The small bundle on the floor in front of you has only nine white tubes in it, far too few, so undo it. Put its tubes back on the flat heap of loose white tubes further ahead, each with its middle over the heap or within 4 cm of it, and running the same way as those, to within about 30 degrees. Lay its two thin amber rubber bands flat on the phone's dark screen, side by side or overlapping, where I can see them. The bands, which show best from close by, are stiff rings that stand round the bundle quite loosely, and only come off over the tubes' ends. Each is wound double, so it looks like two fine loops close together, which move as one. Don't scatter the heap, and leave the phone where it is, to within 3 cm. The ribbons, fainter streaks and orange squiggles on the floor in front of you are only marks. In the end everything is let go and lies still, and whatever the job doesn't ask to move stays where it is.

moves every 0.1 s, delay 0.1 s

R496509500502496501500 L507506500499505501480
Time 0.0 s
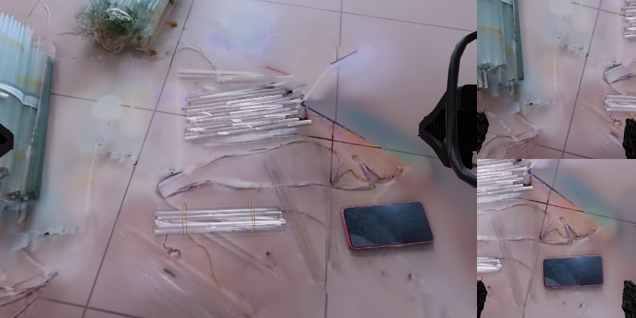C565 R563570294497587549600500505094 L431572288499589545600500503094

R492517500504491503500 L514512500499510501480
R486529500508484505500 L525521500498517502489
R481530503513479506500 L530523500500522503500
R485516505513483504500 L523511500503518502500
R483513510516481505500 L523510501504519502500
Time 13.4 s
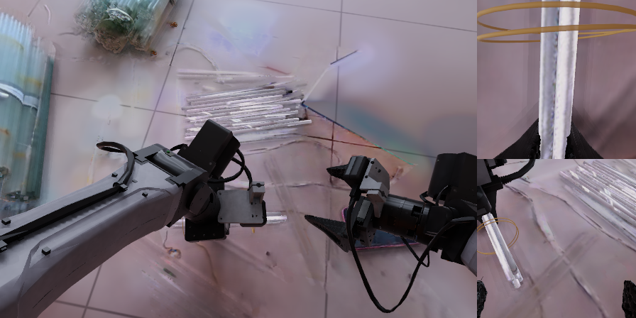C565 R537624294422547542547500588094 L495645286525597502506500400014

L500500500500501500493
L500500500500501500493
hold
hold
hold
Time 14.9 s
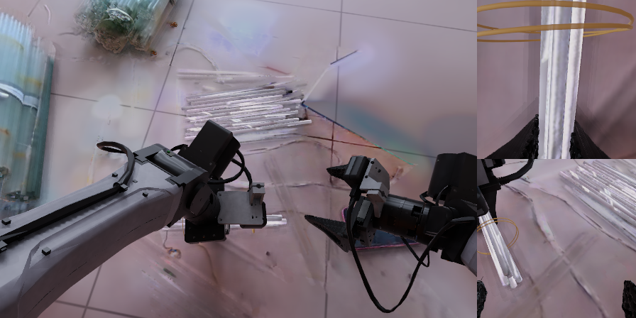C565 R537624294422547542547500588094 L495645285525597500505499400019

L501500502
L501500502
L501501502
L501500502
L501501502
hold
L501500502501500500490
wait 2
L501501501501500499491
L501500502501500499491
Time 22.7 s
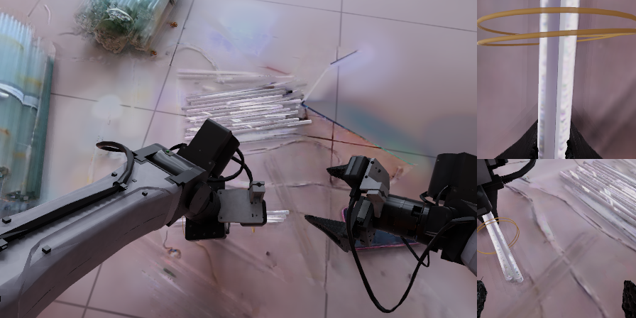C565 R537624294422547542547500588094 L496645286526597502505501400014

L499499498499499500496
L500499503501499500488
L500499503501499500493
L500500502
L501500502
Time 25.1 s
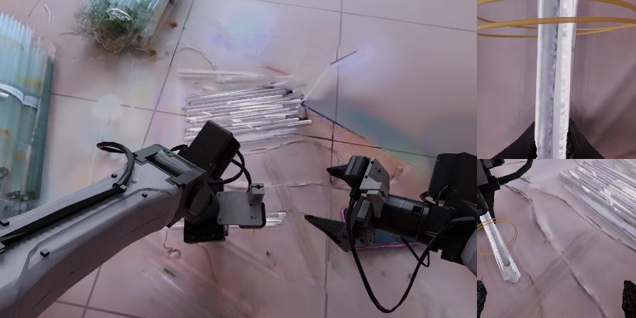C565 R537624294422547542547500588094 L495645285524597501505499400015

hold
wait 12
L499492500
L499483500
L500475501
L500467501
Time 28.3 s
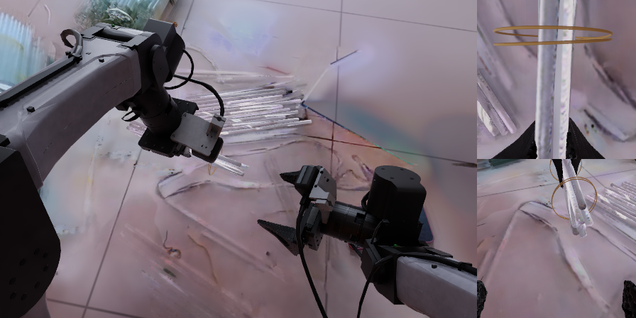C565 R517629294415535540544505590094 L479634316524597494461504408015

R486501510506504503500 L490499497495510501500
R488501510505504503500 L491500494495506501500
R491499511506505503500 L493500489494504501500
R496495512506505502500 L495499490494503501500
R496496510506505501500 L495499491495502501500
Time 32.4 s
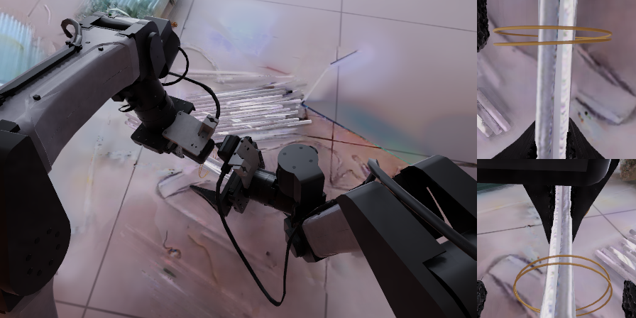C565 R487633310413526541543501590094 L476634315522597487452499412014

R498499507
R498499507
R499499506
R499501503
R500502501
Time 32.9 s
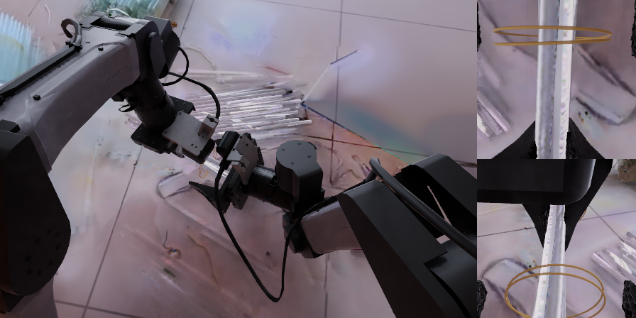C565 R486632311413526542543501590094 L476634315522597487452499412014

hold
hold
hold
hold
hold
R500499501500500500460
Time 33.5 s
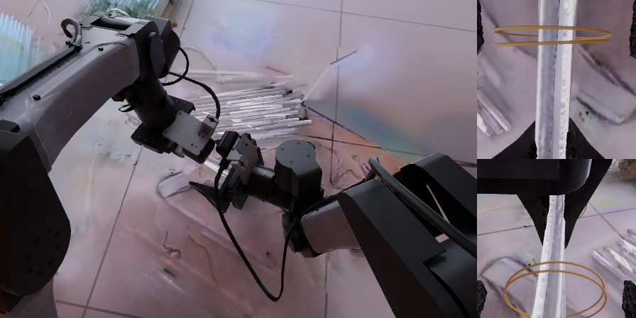C565 R486633311413527542544501590094 L476634316522597487452499412014

R500499501500500500460
R500499501500500500480
R500499500500500500494
R500499500500500500494
R500499500500500500494
R501493501500500500504
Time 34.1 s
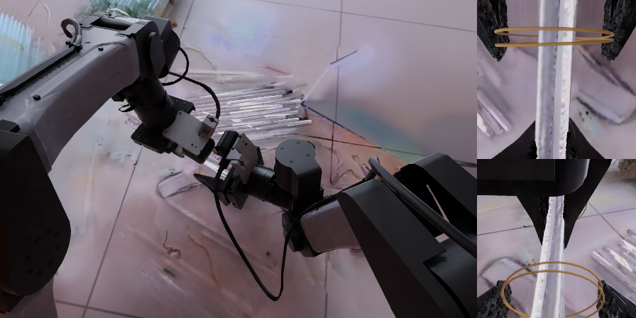C565 R486633312413527542544501590061 L476634316522597487452499412014

R501488501
R501488501
R501486501
R501487502
R500487502503500501500
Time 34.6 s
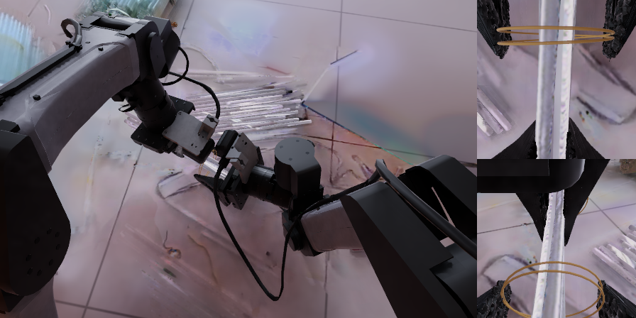C565 R486633311414529541544503590061 L476634316522597487452499412014

R500486503504500501500
R501486503504500501500
R500487503504500501500
R500492502
R500497500
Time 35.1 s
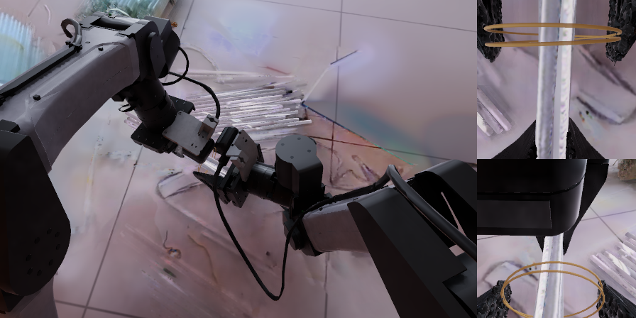C565 R486631312413528541544502590061 L476634316522597487452499412014

hold
hold
L492500502500498499500
L484500505500495499500
L473500507500492499500
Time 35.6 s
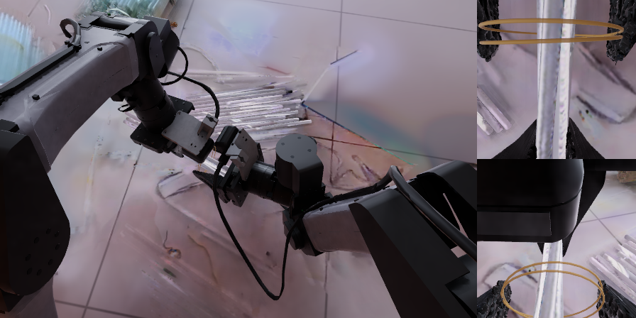C565 R486630312413527542544502590061 L475634316522597488453499412014

L469500507500491499500
L478500505500494499500
L483500503500495499500
L487500502500496499500
L487500502500497499500
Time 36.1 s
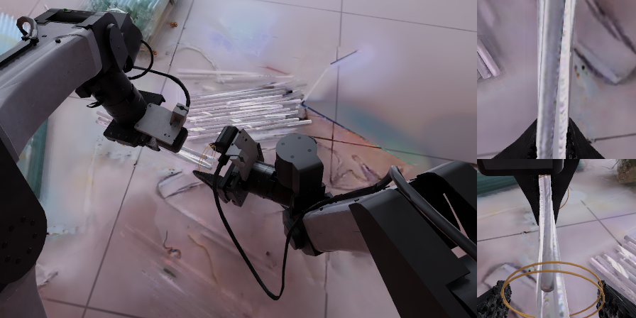C565 R486630312413527542544501590061 L464634319523597490463499407014

L487500502500497499500
L490500501
L493500501500498499500
L495500501
L494500501500498499500
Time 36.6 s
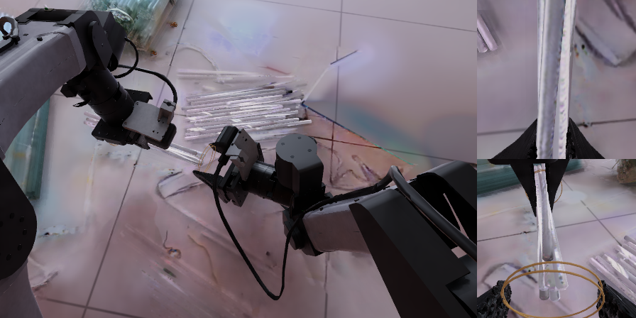C565 R486630312413527542544501590061 L459634319523597491468499405014

L493500501
L493500501500498499500
L497500500
hold
hold
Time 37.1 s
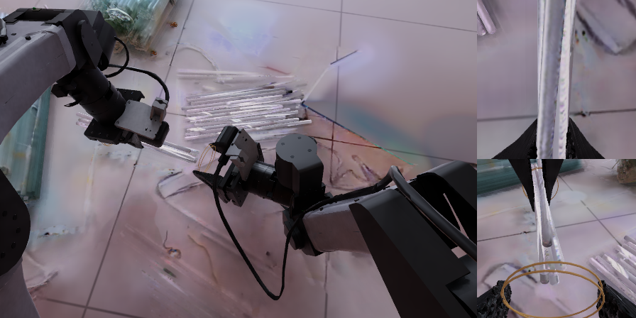C565 R486630312413527542544501590061 L456634320524597492471499404014

L502500500
L502500500
L502500500
L502500500
hold
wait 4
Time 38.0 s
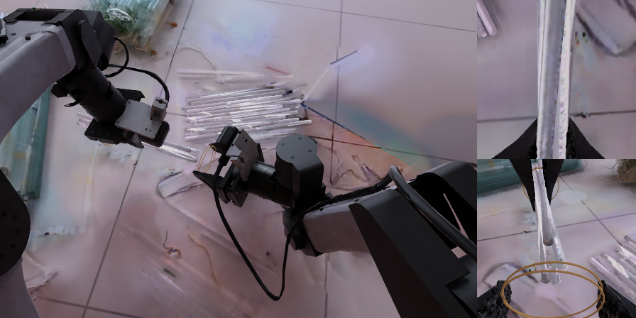C565 R486630312413527542544501590061 L456634320524597492471499404014

R511494494497500495500 L501500500500497500500
R523489489495500491500 L502499500500494500500
R535489484493499486500 L503499499500489500500
R542501482490498482500 L504498498500486500500
R540519476484496480500 L504496498500485501500
R539530472481494479500 L504490501502482501500
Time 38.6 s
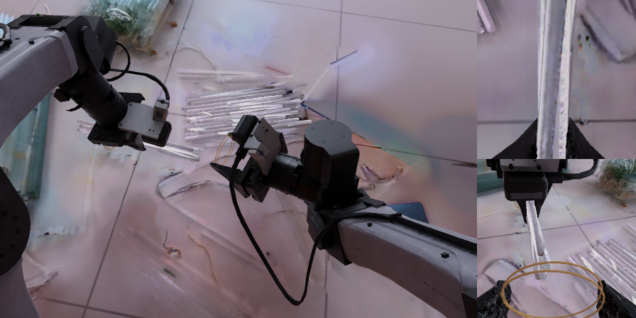C565 R497619311418534546546492588061 L456637319525596492479497402014

R539528473482492479500 L504485503503479501500
R534519477485492482500 L505484502503480501500
R535514476486491482500 L506485502503479500500
R537513473486490482500 L507487501503477500500
R534511475487491484500 L507488501503479500500
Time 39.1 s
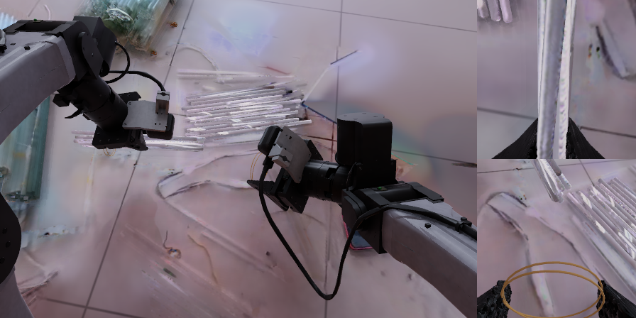C565 R512625306428559538541492591061 L457635319525597497501496400014

R536511474487492483500 L507488503503478500500
R538511472486492481500 L507487505504477501500
R535508475487493483500 L506488504504479501500
R538507475487493482500 L506488504504478501500
R540507472486493482500 L504488505504477502500
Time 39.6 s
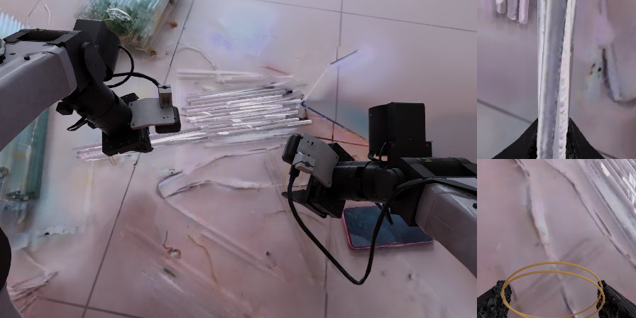C565 R527628301441576529533490594061 L459635318525597502525496403014

R536507474486494484500 L503489505504479502500
R537507472486494483500 L502489505504478502500
R539508471485493482500 L501489505504477503500
R536507473485494484500 L501489505505479503500
R538506473485494484500 L501489505505478503500
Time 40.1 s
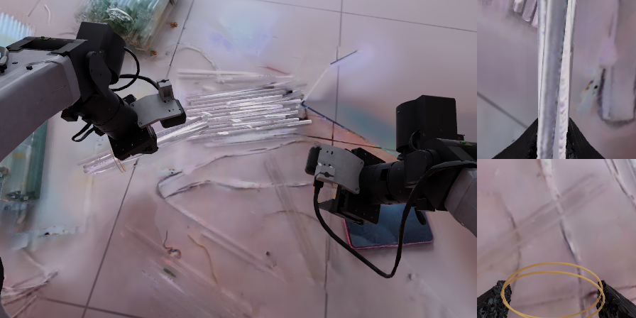C565 R542629297459589522526488596061 L462634317524597506548494412014

R540507471484494483500 L501489506505477503500
R537508472484495485500 L500489507505478503500
R539509471483495484500 L500489507505477504500
R540509471483495484500 L500489507506475504500
R533508473484495487500 L500489507506478504500
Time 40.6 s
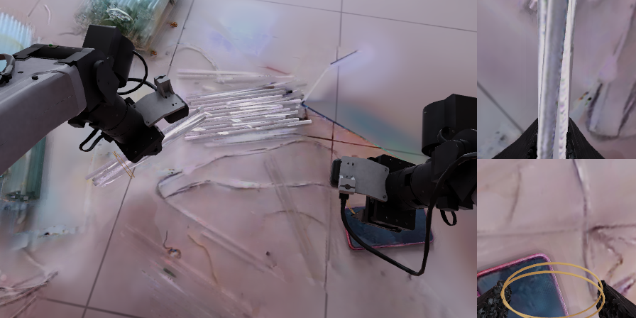C565 R558631293479597516519488597061 L463634317521597511567494426014

R525514476485496490500 L500489507506476503500
R518520478486496493500 L500489508506473503500
R510528480487498497500 L500490507506470503500
R505533482488499499500 L501489507506468504500
R501527482489500501500 L501488508507467504500
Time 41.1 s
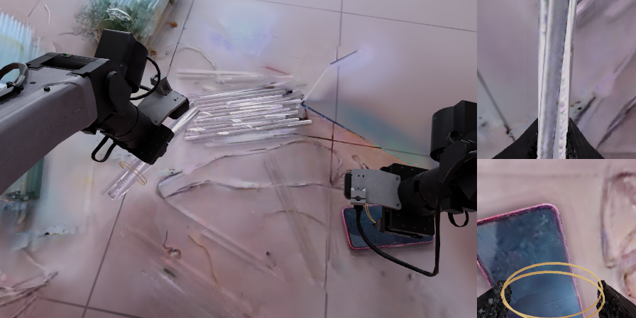C565 R567635290492599510514491599061 L466634316515598514585495447014

R500518485490500501500 L500488509507467504500
R499510487492500502500 L499489508507466503500
R498509486491500502500 L498489508507466503500
R498509484490501502500 L498489508507466504500
R498509483490501503500 L499488508507466504500
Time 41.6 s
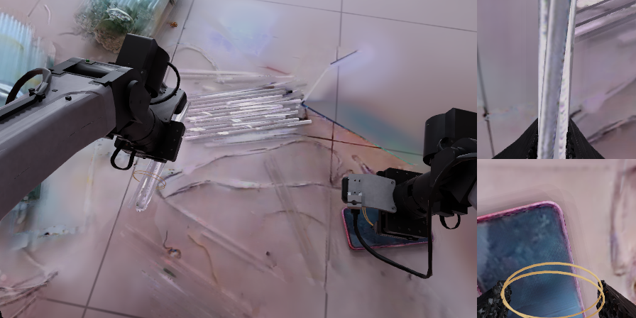C565 R567639291493599510513491599061 L468634316507598517598496480014

R497508483490501502500 L499489508507466504500
R497504485492501502500 L498489508507466504500
R497502488494500502500 L498489508507466504500
R498500491496500501500 L498490508506466504500
R499500495 L498491509506466505500
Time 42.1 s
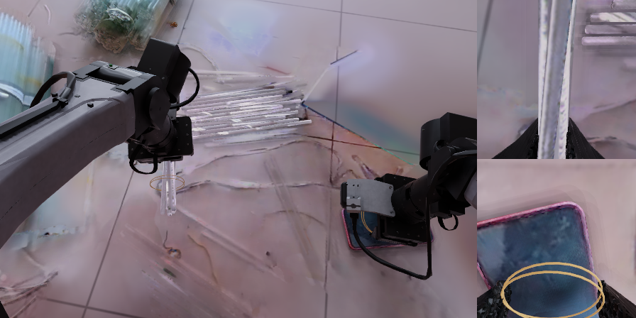C565 R567641287492600503514499599061 L471634315499598520599498516014

R499500497 L498493508504465505500
L497499505502465505500
L496502502501466506500
L495502500501466506500
L496501501501466506500
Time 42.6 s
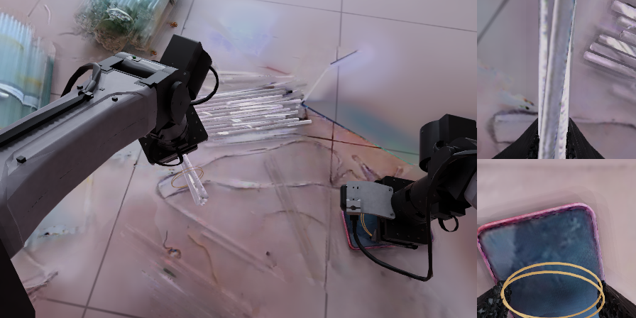C565 R567641286491600501514500599061 L474633317492598519586497551014

L496500501502467506500
L495500501502467507500
L494501499501470507500
L494501499501473507500
L493500499501478507500
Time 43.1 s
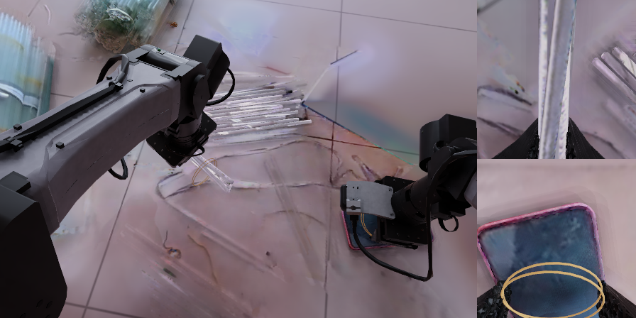C565 R567641286491600501514500599061 L476634317486598514563498578014

L492499499501482507500
L492499499501488508500
L491499500501492508500
L491499500501495508500
L491498501501497507500
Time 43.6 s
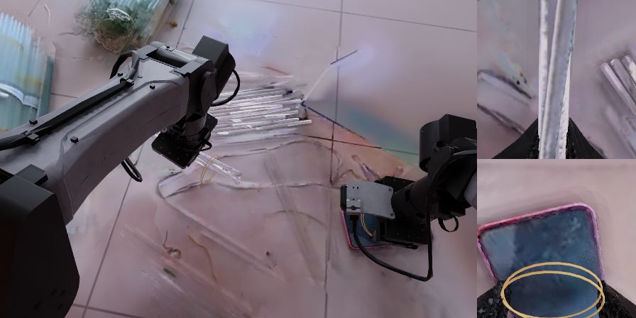C565 R567641286491600501514501599061 L477635316484598511550499587014

L491498501501498507500
L491498502501498507500
L493498501501498507500
L495499501500499505500
L496500500500500503500
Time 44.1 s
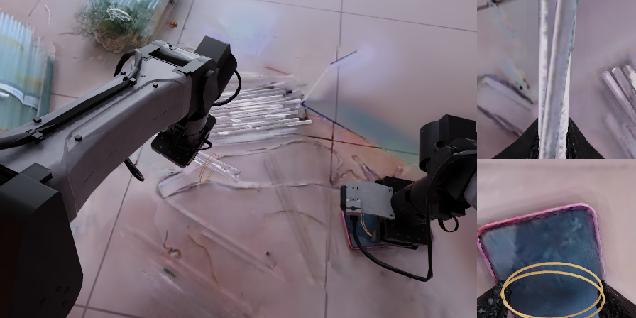C565 R567641286491600501514501599061 L475634317479597511548500588014

L497500500
hold
hold
hold
hold
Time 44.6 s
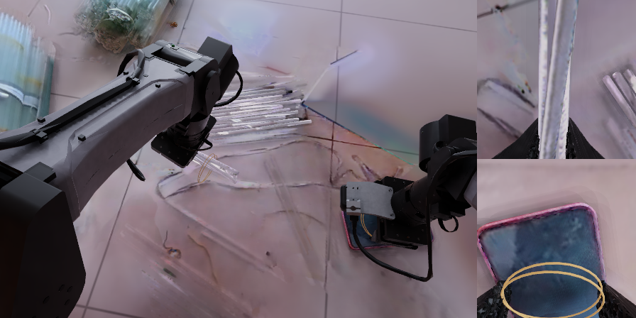C565 R567641286491600501514501599061 L475634317477597511548501588014

R500499500
R500499498
R500499498
hold
R501498501501500500520
R501497502502500500520
R501497502502500500512
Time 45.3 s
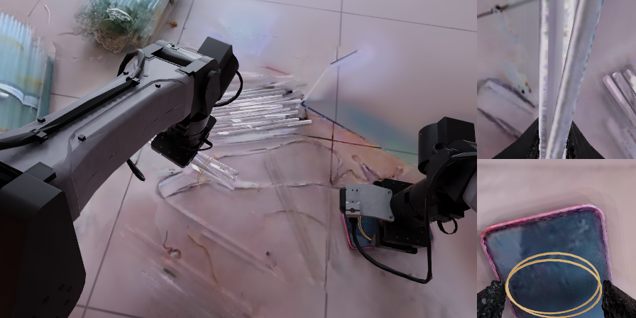C565 R566642285491600500514502599073 L475634317477597511548501588014

R501498502
hold
hold
R495490501500500505514
R489479502501500509514
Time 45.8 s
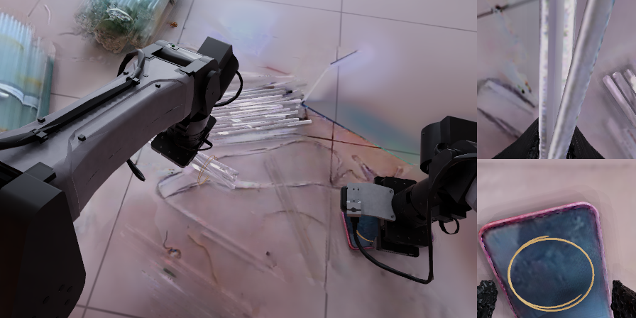C565 R567641285492600501514500599083 L474634317477597511548501588014

R479464504502500516508
R470451507504500522500
R462454507505501526500
R456464503504502528500
R451478501503504529500
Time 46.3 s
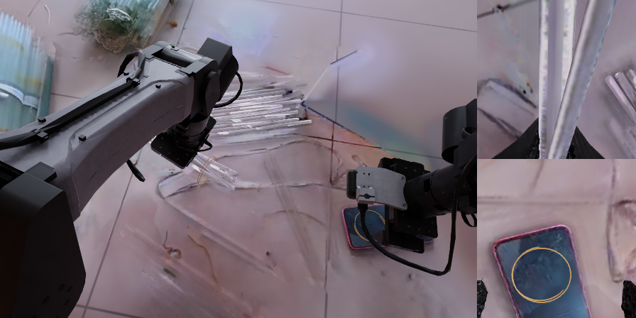C565 R561630288475597508515496599093 L474634316477597511548501588014

R449485504504506530500
R447491506505507530500
R446496507505508530500
R446497512507508529500
R448496517509509529500
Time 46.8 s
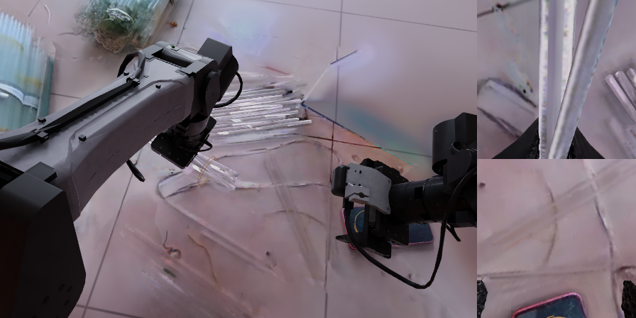C565 R545628288448584514523497597093 L475635316477597511548502588014

R452494519510509527500
R455492520510509526500
R460489521510508525500
R462488520509507524500
R467487519509506521500
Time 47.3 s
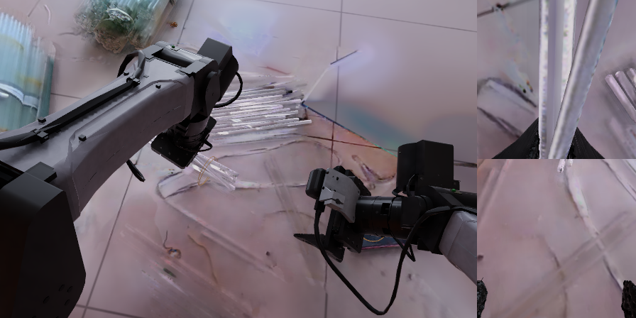C565 R531632289431568526533498594093 L475635316477597511548502588014

R470486518509504519500
R473485517509504517500
R474484516508503517500
R475485514507502516500
R477486514507502515500
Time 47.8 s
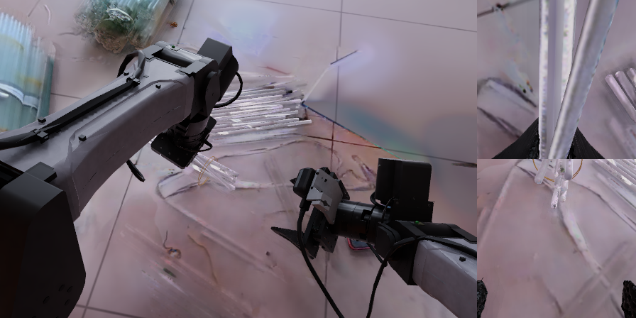C565 R522633292424554535541499591093 L475635316477597511548502588014

R478488512506501514500
R479490510505500513500
R479490509505500512500
R479489509506500512500
R480490508506500512500
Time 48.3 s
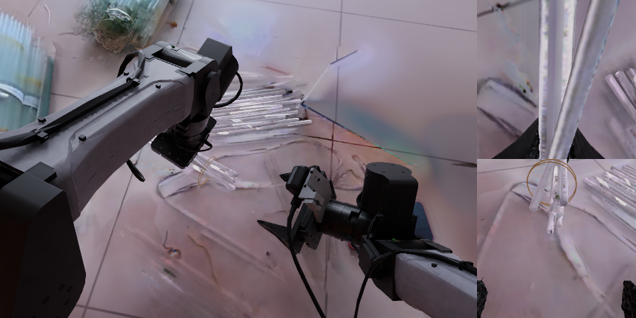C565 R517633294420544540545500589093 L475635316477597511548502588014

R481490508506500511500
R485488508506500509500
R486487508506500508500
R486488508506500508500
R487492506505500507500
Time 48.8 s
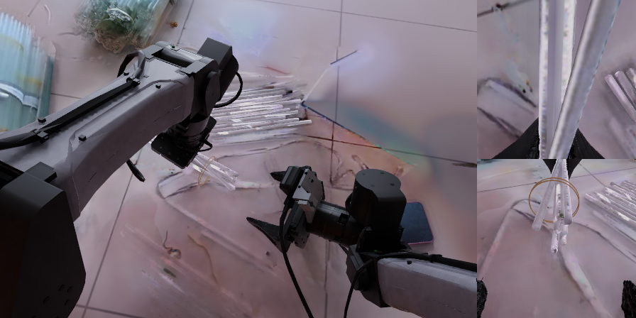C565 R512632295417536543546501589093 L475635316477597511548501588014

R487494505504500506500
R487492506505501506500
R488492506505501506500
R491493505504501505500
R494492505504501504500
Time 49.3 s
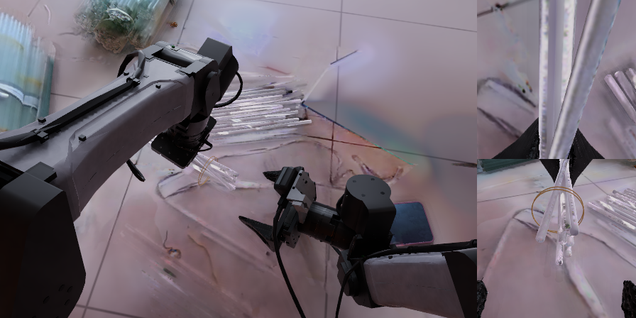C565 R509633296416531544547503588093 L475635316477597511548501588014

R495492505504500503500
R495494503503500502500
R495496502
R496497501
R497497501
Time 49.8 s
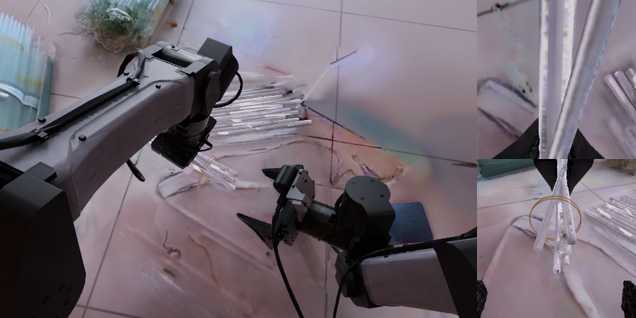C565 R508631297415528545547502588093 L475635316477597511548501588014

R499498501
hold
hold
hold
hold
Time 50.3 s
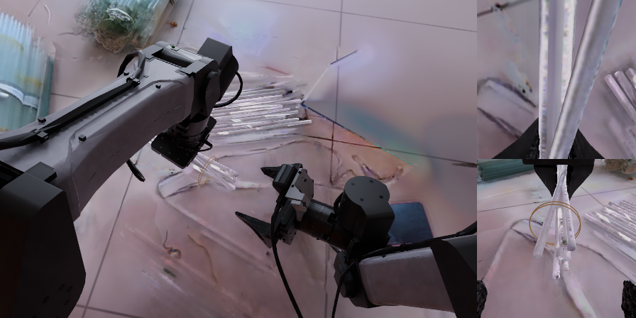C565 R508630297415527546548501588093 L475635316477597511548501588014

R488506507500501500500
R477510514500503500500
R468509521500504500500
R469499530504505501500
R480489530506506502500
R484490527505506502500
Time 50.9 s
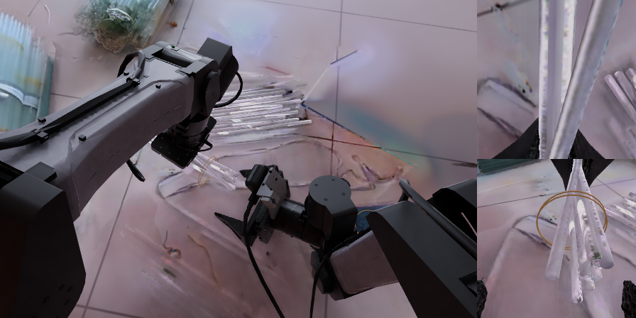C565 R498636299415530544547503588093 L475635316477597511548501588014

R485492522503504501500
R483493521503503501500
R486494517503502501500
R490498514
R491498513
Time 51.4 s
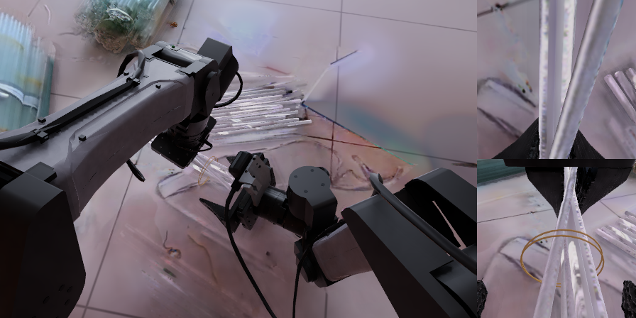C565 R492635304416528547549501587093 L475635316477597511548501588014

R490496514
R490496513
R490498512
R491499511
R492499511
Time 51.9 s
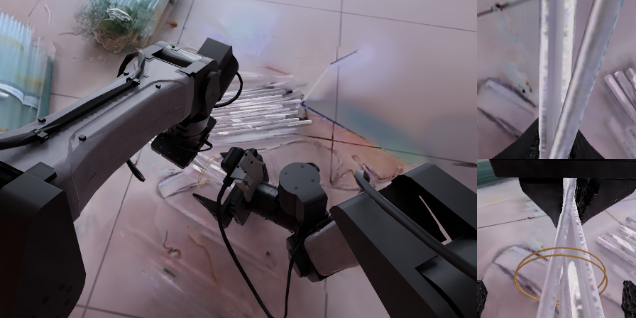C565 R488634306416527547549500587093 L475635316477597511548501588014

R495500509
R497502508
R498502507
R498501506
R498500506
